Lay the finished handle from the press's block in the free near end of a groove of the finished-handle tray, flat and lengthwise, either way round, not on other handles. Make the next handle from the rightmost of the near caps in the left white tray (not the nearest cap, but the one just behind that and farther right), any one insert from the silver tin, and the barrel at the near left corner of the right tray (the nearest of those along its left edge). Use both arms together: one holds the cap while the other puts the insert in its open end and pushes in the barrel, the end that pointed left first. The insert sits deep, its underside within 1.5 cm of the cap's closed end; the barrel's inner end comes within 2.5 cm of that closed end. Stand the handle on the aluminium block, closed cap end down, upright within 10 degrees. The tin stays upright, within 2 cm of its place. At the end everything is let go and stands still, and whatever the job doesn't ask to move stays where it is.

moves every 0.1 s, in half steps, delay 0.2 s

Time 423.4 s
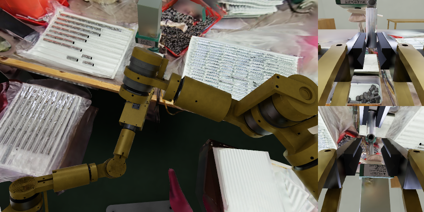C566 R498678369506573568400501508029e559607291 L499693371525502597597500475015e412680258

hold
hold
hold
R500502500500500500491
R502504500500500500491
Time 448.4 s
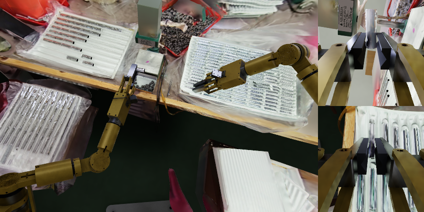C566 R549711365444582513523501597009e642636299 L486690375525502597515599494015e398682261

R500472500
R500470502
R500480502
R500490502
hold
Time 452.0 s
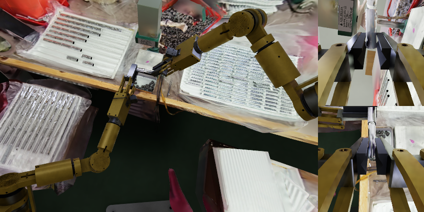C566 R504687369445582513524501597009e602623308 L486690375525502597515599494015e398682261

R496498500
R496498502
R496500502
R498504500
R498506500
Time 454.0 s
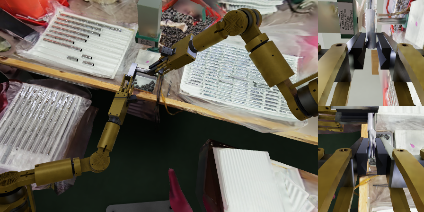C566 R501687370444582513524501597009e598622308 L485689376524503597502600497015e398681262

hold
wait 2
R490500501
R480500504
R484498501500498498514e472490496
R494498499500498498511
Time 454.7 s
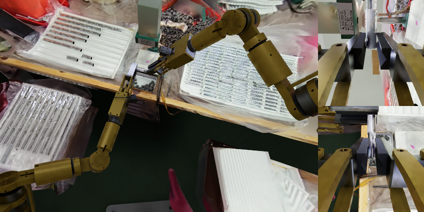C566 R499687370445582513524501597009e596622308 L485689376524503597500600497015e398681262

R498498500500500500508
hold
hold
hold
R512498497500500500517
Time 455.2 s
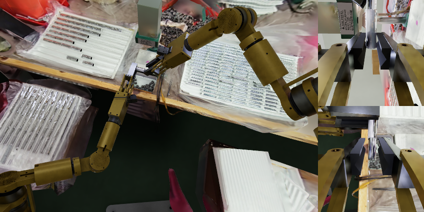C566 R498687370445582513523500597019e593620307 L485689376524503597500600497015e398681262

R523494494500500500517
R528494496500500500511
R528494496
R528494496
R526496498
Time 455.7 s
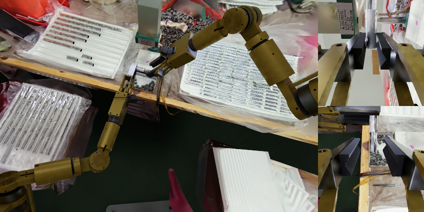C566 R501685369445582513523500597035e597621308 L485689376524503597500600497015e398681262

R524496498
R520496498
R518496500
R516496497
R510498499
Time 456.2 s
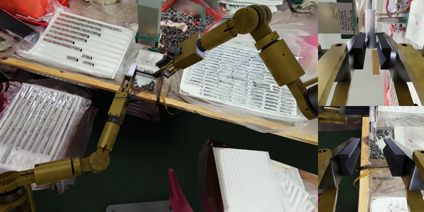C566 R507684368445582513523500597035e604622308 L485689376524503597500600497015e398681262

R504496496 L500500500493500467490
R503496492 L500500500483500434490
R503494494 L498504500483498440490
R503496494 L498504500486498447490
R503494492 L500502498487498445490
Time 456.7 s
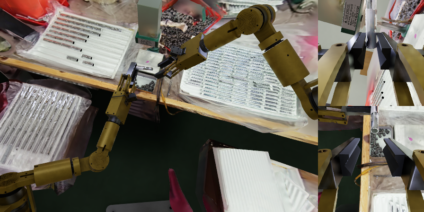C566 R508683367445582513523500597035e607622308 L485688376525502597530595490015e398682261

R503496494 L498502500486498451490
R502496496 L500502500489500459490
R503496494 L500502500491500463490
R502496496 L500504500491500465490
R502496496 L500502500491500467490
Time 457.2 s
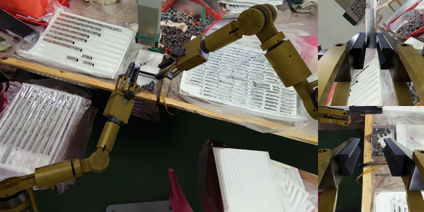C566 R509682365445582513523500597035e608622308 L485688376525502597570569481015e399684258

R502496496 L498502500491498469490
R500498496 L500500500492498471490
R500498496 L502500498492500471490
L500502498495500484490
R502498500 L498502500495500484490
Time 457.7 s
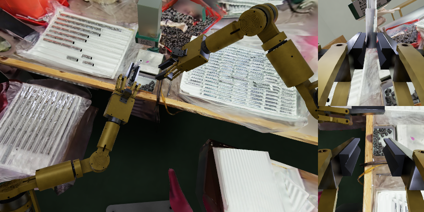C566 R509681364445582513523500597035e609621308 L485688376525502597588542477015e400685256

R502498498 L500500500494500473490
R500498496 L498502500492498471490
R500498496 L500504500492498473490e500498504
R502496496 L502502500492500473490e497496506
R502496496 L502498500494500473490
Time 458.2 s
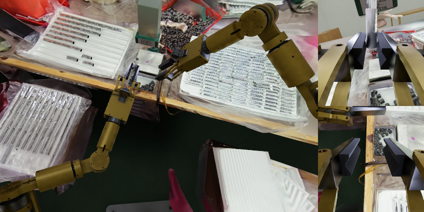C566 R509680363445582513523500597035e610621308 L485688376524502597595519476015e400686255

L498498500494500475490
L498502500497500488490
hold
hold
hold
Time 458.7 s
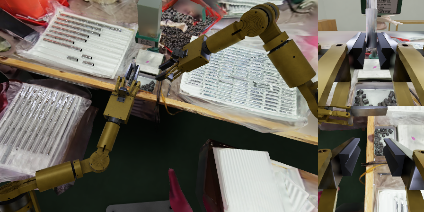C566 R509680362445582513523500597035e610621308 L486688376525502597597500475015e400686255

hold
R499502506502504500500e504504500
R500512522506512503500e512512499
R499524540510518505500e520524498
R498532552513524507500e524534496
R489528555517526513500e531540495
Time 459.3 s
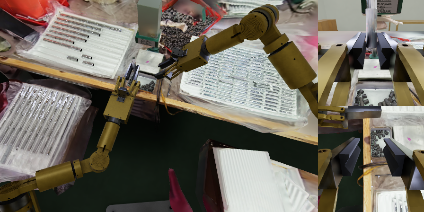C566 R509681366444581519530498596035e612623308 L485688376525502597597500475015e400686255

R480518544518524520500e537544491
R474508526518520524500e541546489
R468498503516514529500e541546485
R457484482513508533500e542542483
R459480464509504531500e538536483
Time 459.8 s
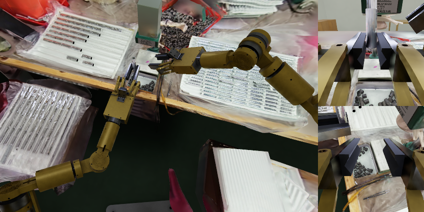C566 R503683378438565545552491585035e621633306 L485688376525502597597500475015e400686255

R464478451508498529500e533530485
R472480453502496522500e527522488
R486492471501498512500e515512493
R495498488e506506497
R500502496
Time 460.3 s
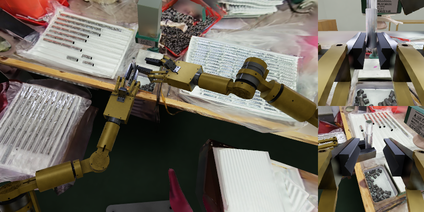C566 R493677369425544550555499583035e629641303 L485688376525502597597500475015e400686255

hold
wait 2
R481504516e478506504
R444514541e435516513
R434518541e425518512
R463510513e459510505
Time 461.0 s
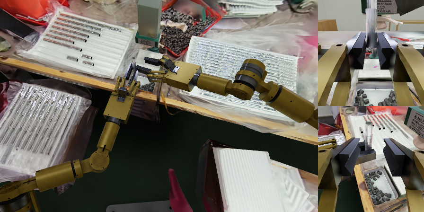C566 R491678372425543551555499583035e628642303 L485688376525502597597500475015e400686255

R486500497
hold
hold
hold
R500500498500500500490
R498500496500500500490
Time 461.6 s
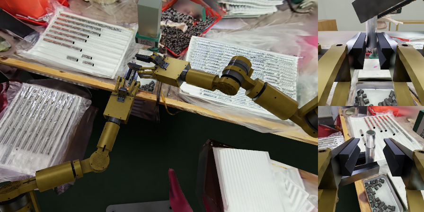C566 R484679375425543550555499584035e619644304 L485688376525502597597500475015e400686255

R498500498500500500480
R498500498500500500482
R500500500500500500485
R500500500500500500488
R500500500500500500493
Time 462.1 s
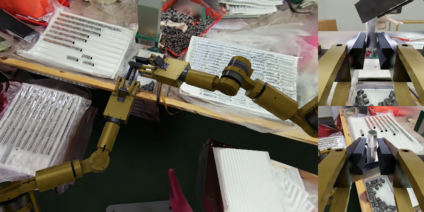C566 R484679375425543550555499584015e619644304 L485688376525502597597500475015e400686255

R500500500500500500493 L502500500500500500521
R498500500500500500493 L502500500500500500521
L500500500500500500519
L500500500500500500505
hold
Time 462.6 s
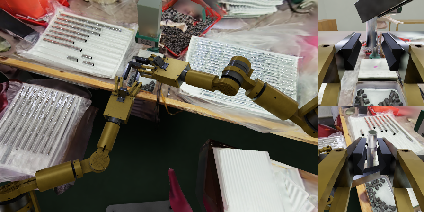C566 R484679375425543550555499584015e619644304 L485688376525502597597500475033e400686255

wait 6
L499500488e495506494
L495500461498500500500e486518481
L488502433494500501500e475528466
L481504420492500501500e470534457
L478506426492502499500e472530457
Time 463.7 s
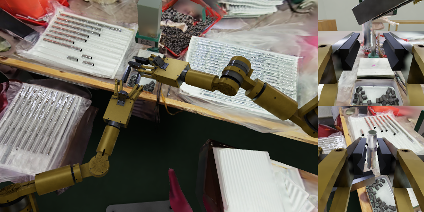C566 R483679375425543550555499584015e619644304 L485687370525502597597501475035e399688253

L482506450494502499500e478520470
L490506479e491508487
L498504496
hold
hold
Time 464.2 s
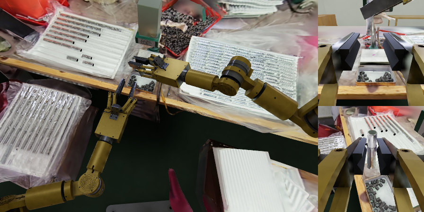C566 R483679375425543550555499584015e619644304 L481688357525507597597500475035e393693246

hold
R503508510500502500490e498504500
R509526535500510502490e490514497
R517552564500520502490e478526494
R523576578500524500490e469538491
R528590575500524498490e465544487
R531598563500522498490e465544485
